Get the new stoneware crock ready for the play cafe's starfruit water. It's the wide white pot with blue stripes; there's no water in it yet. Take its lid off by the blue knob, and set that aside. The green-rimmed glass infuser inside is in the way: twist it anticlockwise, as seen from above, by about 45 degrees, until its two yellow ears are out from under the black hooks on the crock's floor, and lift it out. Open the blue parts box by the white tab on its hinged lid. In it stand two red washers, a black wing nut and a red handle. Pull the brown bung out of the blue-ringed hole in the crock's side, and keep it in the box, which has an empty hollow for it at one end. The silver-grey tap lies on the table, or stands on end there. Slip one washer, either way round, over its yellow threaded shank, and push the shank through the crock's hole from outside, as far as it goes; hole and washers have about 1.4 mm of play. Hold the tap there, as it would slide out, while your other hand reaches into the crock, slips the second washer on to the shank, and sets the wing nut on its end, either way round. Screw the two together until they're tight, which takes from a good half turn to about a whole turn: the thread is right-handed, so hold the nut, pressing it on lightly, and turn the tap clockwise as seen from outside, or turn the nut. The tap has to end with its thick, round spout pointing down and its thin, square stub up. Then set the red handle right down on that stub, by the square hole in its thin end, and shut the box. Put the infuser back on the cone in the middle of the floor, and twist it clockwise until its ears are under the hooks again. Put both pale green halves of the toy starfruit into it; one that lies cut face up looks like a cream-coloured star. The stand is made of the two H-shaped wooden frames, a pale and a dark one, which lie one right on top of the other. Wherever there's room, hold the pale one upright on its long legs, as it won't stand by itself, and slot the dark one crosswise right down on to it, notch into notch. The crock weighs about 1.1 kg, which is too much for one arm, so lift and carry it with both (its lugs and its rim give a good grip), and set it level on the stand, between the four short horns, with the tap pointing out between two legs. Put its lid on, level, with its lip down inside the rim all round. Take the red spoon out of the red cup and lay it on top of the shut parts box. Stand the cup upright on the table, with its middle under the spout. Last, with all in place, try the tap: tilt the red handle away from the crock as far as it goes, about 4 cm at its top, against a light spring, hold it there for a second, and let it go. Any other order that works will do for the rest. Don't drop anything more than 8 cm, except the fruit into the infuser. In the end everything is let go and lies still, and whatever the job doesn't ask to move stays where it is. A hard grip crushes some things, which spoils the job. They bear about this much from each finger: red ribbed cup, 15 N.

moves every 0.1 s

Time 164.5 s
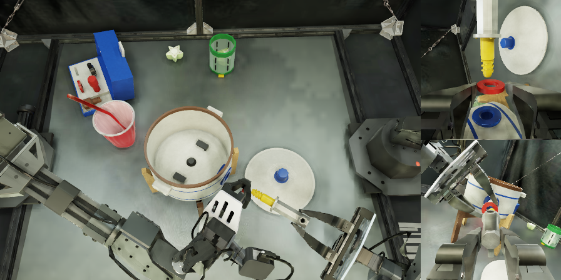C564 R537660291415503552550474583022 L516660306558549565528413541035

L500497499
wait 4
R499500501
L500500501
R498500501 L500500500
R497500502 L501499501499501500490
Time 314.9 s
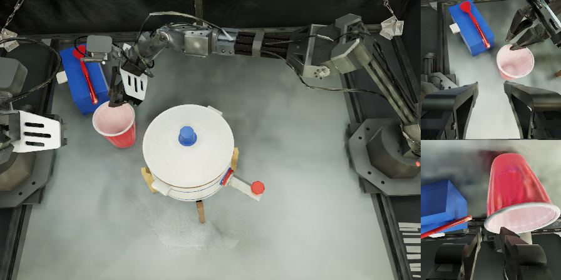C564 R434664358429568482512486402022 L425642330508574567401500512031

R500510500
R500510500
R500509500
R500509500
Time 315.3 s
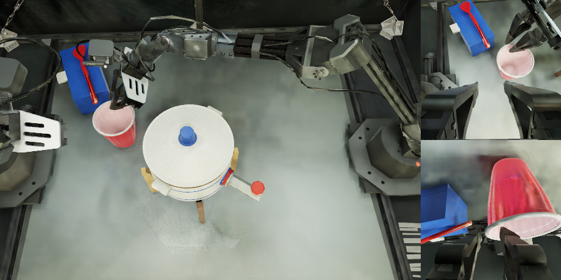C564 R434667358429568482512486402022 L425643330508574567401500512031

R500510501
R500507500
R500504500
hold
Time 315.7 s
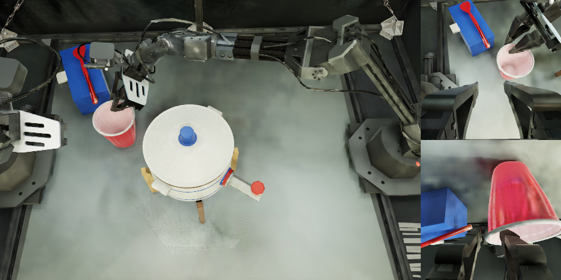C564 R434668358429568482512486402022 L425643330508574567401500512031

hold
hold
hold
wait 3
R500501500500500500483
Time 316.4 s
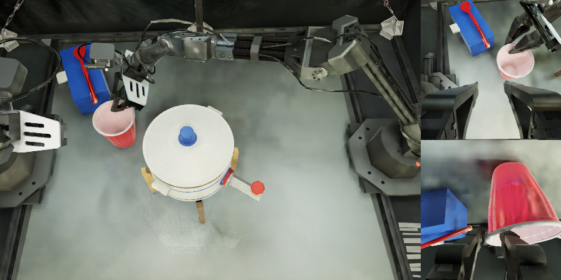C564 R434669358429568482511486402018 L425643330508574567401500512031

R500501500500500500483
R500500500500500500493
hold
hold
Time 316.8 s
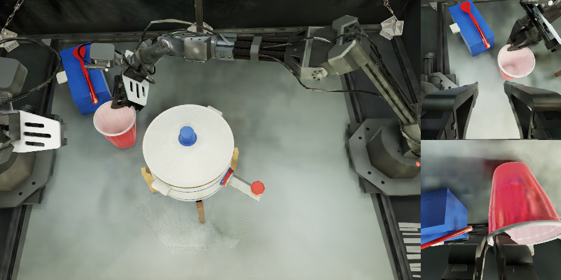C564 R434669358429568482511486402003 L425643330508574567401500512031

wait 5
R500496501
R500495501
R500489501
R500484500
R506477504500502499500
R512471508500505499500
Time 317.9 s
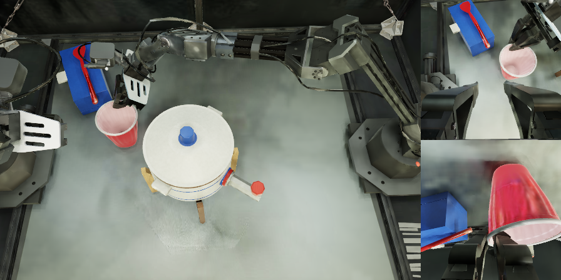C564 R436668358431571482510485402003 L425643330508574567401500512031

R522467513500508498500
R530468518500511496500
R529473518500511496500
R531476518500511496500
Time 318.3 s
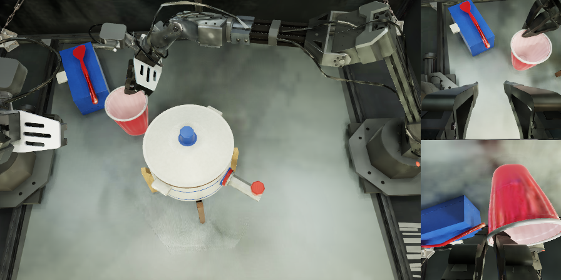C564 R445661364434575490497484401003 L425642330508574567401500512031

R533478519500512496500
R536477520501512496500
R525481514501508497500
R525484514501509497500
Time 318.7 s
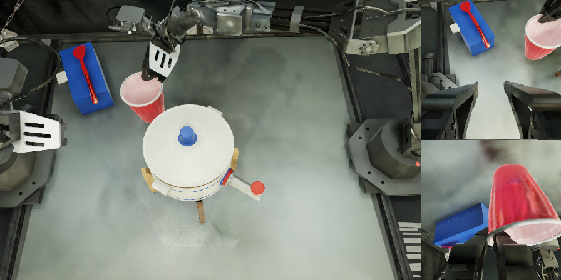C564 R455657371438578498483484403003 L425643330508574567401500512031

R530483516500511497500
R535481519501513497500
R525483517501509499500
R527486512501510498500
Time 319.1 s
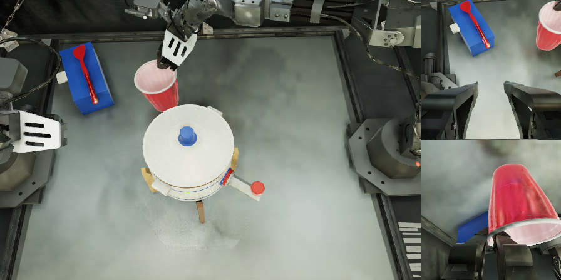C564 R465653377441581506470485406003 L425643330508574567401500512031

R533487509501512497500
R537486508501513497500
R539489502502512496500
R540492497502512496500
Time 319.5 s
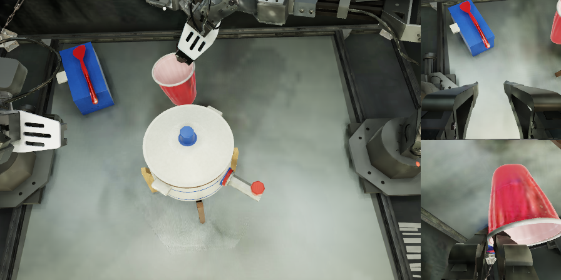C564 R478650380447583516455487412003 L425642330508574567401500512031

R539494493502512496500
R538495487502510497500
R537498481503509496500
R537499479503509497500
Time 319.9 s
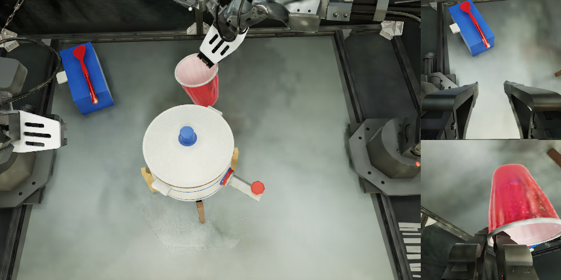C564 R492649378453585525441491420003 L425643330508574567401500512031

R524500485503505498500
R525500486503504498500
R530501486504506499500
R536501483504507499500
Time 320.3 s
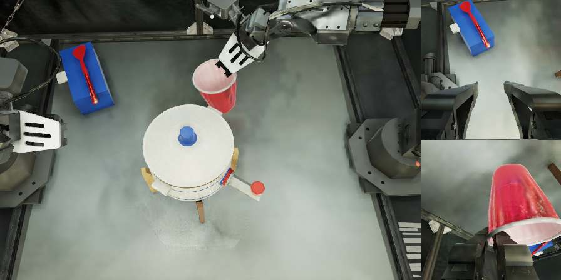C564 R503649374457585531434493425003 L425643330508574567401500512031

R524502486503504499500
R524502487504504500500
R530504485504504501500
R535503482505505502500
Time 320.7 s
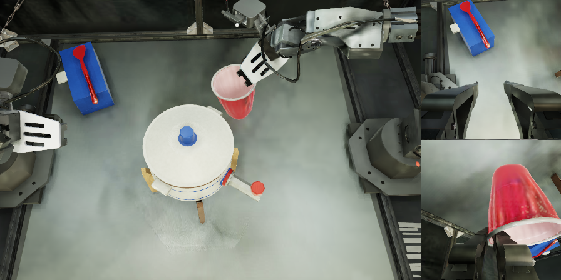C564 R515649369457583537429494430003 L425643330508574567401500512031

R523502488504503501500
R520506484504500501500
R524510479505499502500
R524510475505498503500
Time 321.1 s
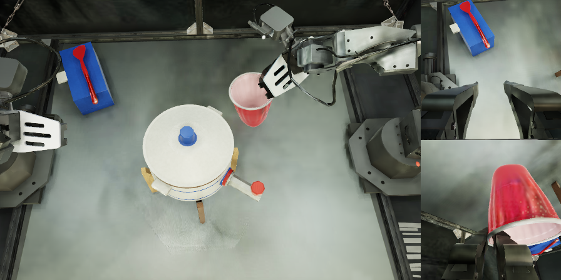C564 R524649364455579541427494432003 L425642330508574567401500512031

R519512471505493503500
R514516467504490503500
R512518464503489503500
R510520463503488503500
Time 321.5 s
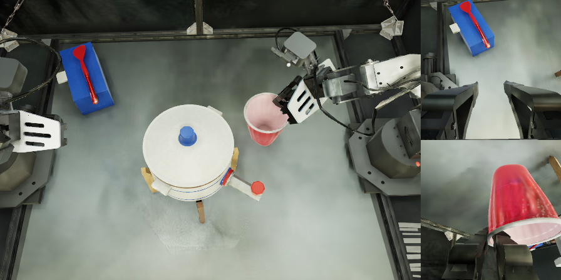C564 R530653352446575538434491425003 L425642330508574567401500512031

R509521462503487503500
R508521462503485502500
R505515474503489500500
R505515475502489501500
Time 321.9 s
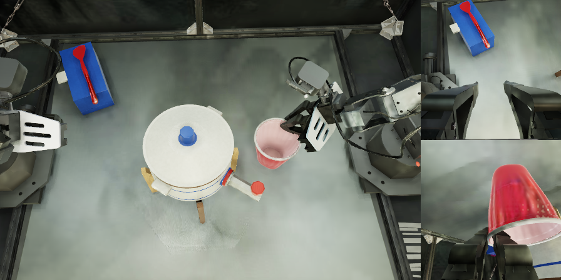C564 R533657340438572531446488417003 L425642330508574567401500512031

R506517470502488501500
R507519462501485502500
R505518464502485501500
R504517469502487501500
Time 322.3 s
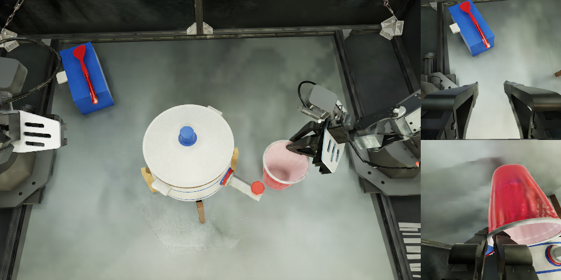C564 R535661328431569520459485410003 L425642330508574567401500512031

R502514475502490501500
R502514480502491500500
R498512484503493499500
R496511489503495498500
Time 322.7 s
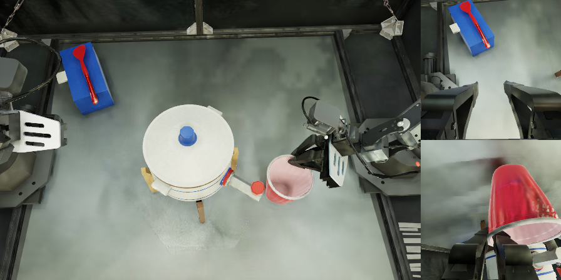C564 R536663321428568513467483407003 L425642330508574567401500512031

R495510491503496498500
R494509491502496499500
R494507491502497499500
R493506492502498499500
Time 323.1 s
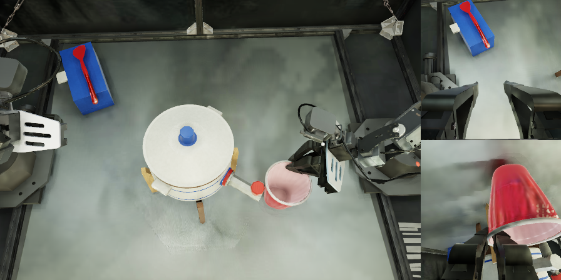C564 R534665319428568512469483406003 L425642330508574567401500512031

R492505494503498499500
R492503495502498499500
R493501496
R494501497
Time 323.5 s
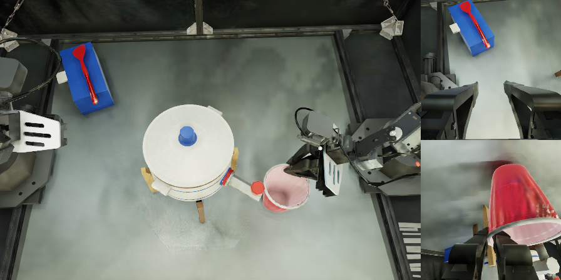C564 R533666317428568511471483406003 L425642330508574567401500512031

R495501498
R496502499
R496502499
R497501500
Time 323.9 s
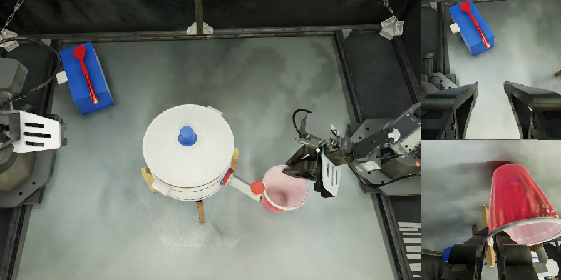C564 R533667317428569511471485406003 L425642330508574567401500512031

R498500500
hold
hold
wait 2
R498500500
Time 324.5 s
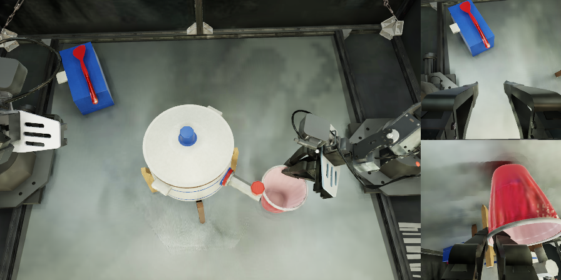C564 R532667316428568511471485405003 L425642330508574567401500512031

R496501499499500498500
R491503498498500497500
R487503497498501497500
R483502495
